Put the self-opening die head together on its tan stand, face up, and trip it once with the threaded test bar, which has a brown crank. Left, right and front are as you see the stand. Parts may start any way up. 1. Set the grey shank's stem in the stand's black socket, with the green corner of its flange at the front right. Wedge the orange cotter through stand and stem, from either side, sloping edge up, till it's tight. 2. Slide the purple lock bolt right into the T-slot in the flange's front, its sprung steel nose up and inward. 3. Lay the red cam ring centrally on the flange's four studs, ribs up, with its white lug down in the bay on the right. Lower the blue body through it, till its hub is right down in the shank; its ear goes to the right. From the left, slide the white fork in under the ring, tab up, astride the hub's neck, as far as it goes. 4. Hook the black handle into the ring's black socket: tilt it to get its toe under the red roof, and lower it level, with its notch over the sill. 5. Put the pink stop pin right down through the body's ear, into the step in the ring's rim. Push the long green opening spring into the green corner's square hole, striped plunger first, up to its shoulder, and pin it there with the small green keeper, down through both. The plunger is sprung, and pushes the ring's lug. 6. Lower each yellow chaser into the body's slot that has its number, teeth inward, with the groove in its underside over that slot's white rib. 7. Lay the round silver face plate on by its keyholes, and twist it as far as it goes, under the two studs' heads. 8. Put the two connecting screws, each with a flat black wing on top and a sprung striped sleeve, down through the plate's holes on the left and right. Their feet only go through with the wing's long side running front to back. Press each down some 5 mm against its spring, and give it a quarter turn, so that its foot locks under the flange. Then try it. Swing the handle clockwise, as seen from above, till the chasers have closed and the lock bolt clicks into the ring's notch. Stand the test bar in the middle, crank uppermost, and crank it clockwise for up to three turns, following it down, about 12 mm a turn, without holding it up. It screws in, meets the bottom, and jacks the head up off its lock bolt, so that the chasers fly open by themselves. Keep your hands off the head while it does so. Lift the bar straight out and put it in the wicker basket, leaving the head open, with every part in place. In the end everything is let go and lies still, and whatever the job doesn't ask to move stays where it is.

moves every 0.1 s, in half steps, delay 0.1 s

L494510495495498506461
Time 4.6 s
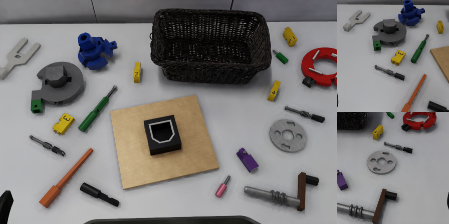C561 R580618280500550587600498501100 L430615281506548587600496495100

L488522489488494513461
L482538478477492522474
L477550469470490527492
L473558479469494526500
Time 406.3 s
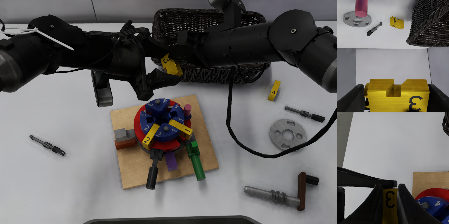C561 R503614345427558536567570524014 L504617339578557526474492596052

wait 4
L500502500500500500514
L500502500500500500514
L500500500500500500513
hold
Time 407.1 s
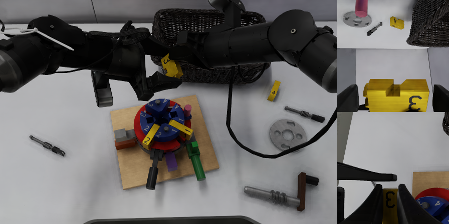C561 R503614345427558535567570524014 L504617339578557526474492596064

hold
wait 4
L490494496
L477488493
L465482488
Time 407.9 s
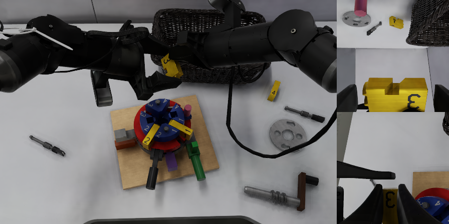C561 R503614345427558535567570525014 L502615340579556527473492596065

L461482481
L445488472502504507500
L429494465503502511500
L433500467505502512500
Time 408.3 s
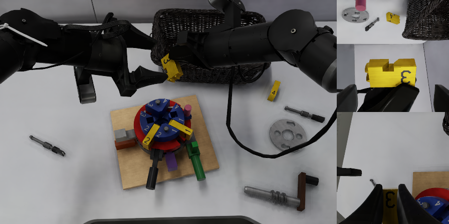C561 R503614345427558535567570525014 L494610337578555529473490596065

R496504499503496497490 L432512462508500515500
R490506496505492494490 L428522457512500519500
R487510494507488490490 L423528454514500521500
R487512494505488491490 L441526463511500518500
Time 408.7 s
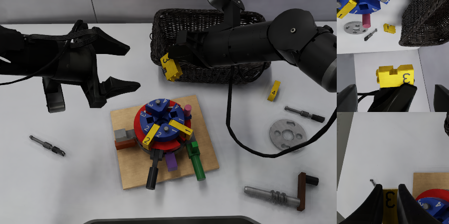C561 R502614345427558535568568528014 L481611331573559535472480594065

R484520491508484485490 L446530462511500518500
R478526488509480481490 L440534456511500521500
R475528486512478478490 L432538452512498522500
R469532483514472472490 L431542448514498523500
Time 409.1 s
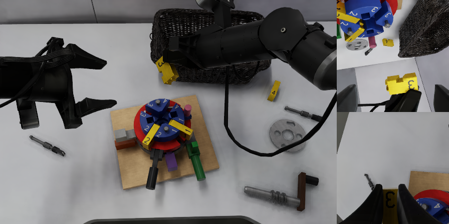C561 R499616343428562532570562537014 L473613325568562539472472592065

R468536482517468469490 L433546445513500525500
R475530486511476475490 L454538461508500518500
R478532486513474474490 L463536466507502517500
R475534486516472471490 L467534468505500515500
